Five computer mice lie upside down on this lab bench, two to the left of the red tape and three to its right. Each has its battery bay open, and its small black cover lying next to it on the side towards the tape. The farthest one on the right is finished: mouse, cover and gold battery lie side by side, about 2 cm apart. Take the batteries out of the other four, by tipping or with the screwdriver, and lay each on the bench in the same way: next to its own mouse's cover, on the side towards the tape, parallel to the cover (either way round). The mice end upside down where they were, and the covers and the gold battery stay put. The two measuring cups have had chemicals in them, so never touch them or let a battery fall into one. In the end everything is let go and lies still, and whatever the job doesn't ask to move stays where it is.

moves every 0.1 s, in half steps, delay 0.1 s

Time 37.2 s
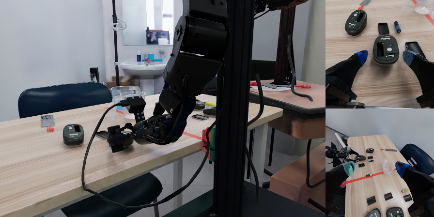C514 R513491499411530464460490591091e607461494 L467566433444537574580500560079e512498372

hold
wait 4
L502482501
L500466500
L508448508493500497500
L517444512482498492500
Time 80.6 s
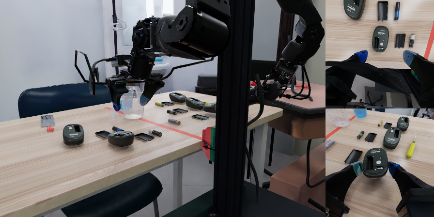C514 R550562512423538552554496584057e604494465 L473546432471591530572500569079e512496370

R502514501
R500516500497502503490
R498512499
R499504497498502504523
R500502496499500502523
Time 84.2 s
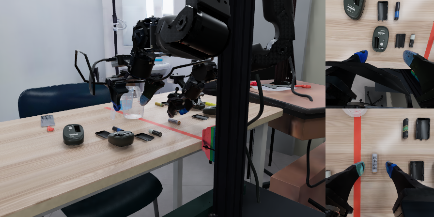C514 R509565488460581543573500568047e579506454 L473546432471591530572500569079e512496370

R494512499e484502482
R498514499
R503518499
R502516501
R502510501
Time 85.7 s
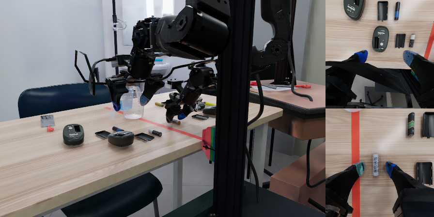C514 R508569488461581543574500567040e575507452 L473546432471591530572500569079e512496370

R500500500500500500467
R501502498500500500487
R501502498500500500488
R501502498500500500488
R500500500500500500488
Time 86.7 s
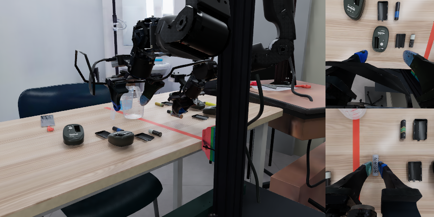C514 R511564490459581543574501567013e580506453 L473546432471591530572500569079e512496370

R542496519
R531502514e520494489
R526508511e515494487
R528512510500500500490
R521510507
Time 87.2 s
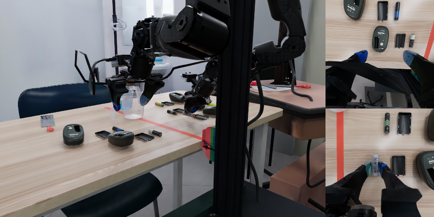C514 R521565494460581543573501568013e588504453 L473546432471591530572500569079e512496370

R522510510
R513506506
R507508503
R504512502
R502516501
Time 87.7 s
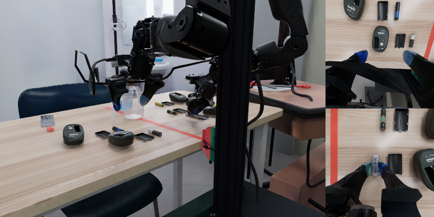C514 R524567495460581543573500568013e589503453 L473546432471591530572500569079e512496370

R502516501
R497510501
R497502503502500501514
R499500502500500500513
R500500500500500500510
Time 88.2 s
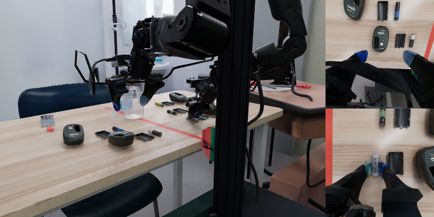C514 R524569495460581543573500568019e589504453 L473546432471591530572500569079e512496370

hold
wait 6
R500480500500500500508
R500460500500500500508
R514428508502500501540
R534412513502498501540
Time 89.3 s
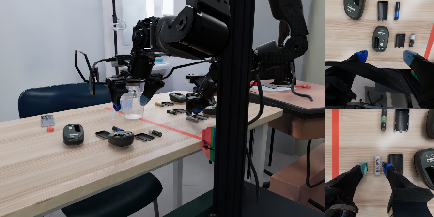C514 R524564494460582541573501568038e591503453 L473546432471591530572500569079e512496370

R558414523504500500535
R572426525503500499516
R570446520501500498506
R555458518
R530478507
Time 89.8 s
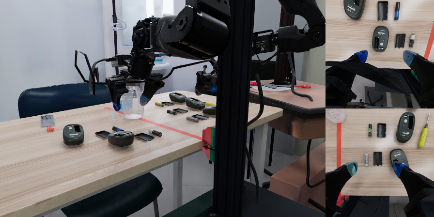C514 R537547500459581543573501568079e604495455 L473546432471591530572500569079e512496370

R513492501
hold
hold
hold
hold
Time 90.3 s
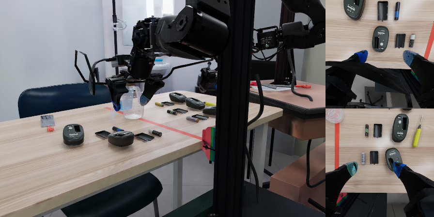C514 R539545501460581544573500568079e607492455 L473546432471591530572500569079e512496370

hold
hold
hold
hold
hold
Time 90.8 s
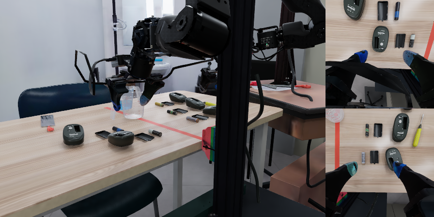C514 R539545500460581543573500568079e608492455 L473546432471591530572500569079e512496370

hold
hold
hold
hold
hold
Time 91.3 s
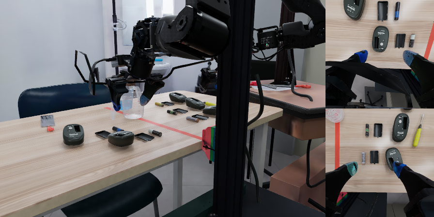C514 R539545500460581543573500568079e608492455 L473546432471591530572500569079e512496370

done
